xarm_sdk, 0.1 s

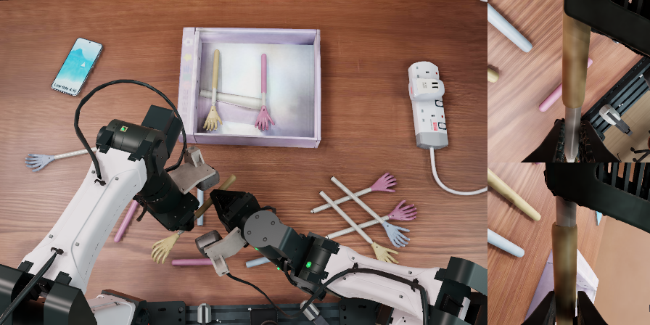R 218 81 122, 61 67 -42, 33 28 90, 12. L 172 137 131, -31 -28 -91, -60 -68 41, 8. Camera 40 30 906, 30 0 -95, -2 -100 -1
right.set_servo_cartesian([218.5, 80.7, 121.9, 115.2, -2.7, 136.1])
right.set_gripper_position(111)
left.set_servo_cartesian([172.1, 137.1, 131.0, 155.5, 2.5, -42.6])
left.set_gripper_position(78)

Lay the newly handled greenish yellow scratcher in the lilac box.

right.set_servo_cartesian([216.2, 85.1, 119.0, 115.4, -2.7, 137.2])
right.set_gripper_position(0)
left.set_servo_cartesian([172.1, 137.2, 131.0, 155.6, 2.5, -42.7])
left.set_gripper_position(0)
